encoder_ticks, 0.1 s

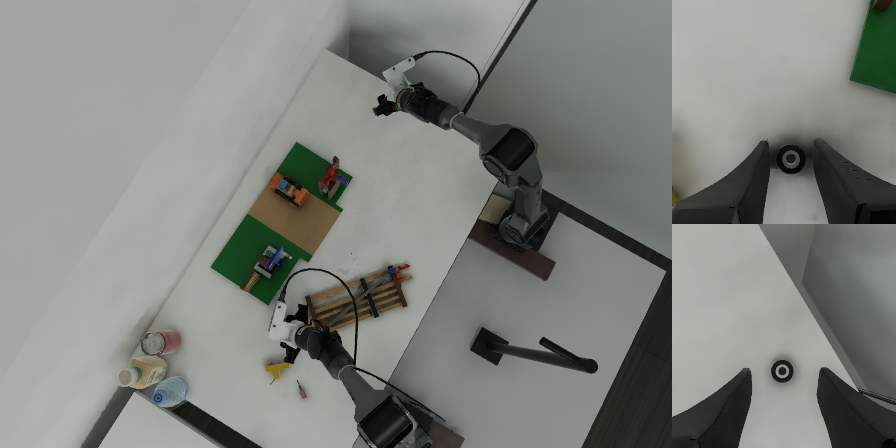R joints -14 115 -75 -15 25 27, 457 -440 54, 43 -25 -86, -50 -87 0, 44. L joints -20 106 -52 47 20 -78, 386 226 15, 48 13 -87, 26 -96 0, 29. Camera 291 131 1440, 8 -14 -99, -86 -50 0
1889,3359,1196,1872,2335,2357,44,1821,3260,1459,2582,2281,1163,29

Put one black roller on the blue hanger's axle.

1889,3359,1196,1872,2335,2357,44,1822,3260,1459,2583,2281,1164,0
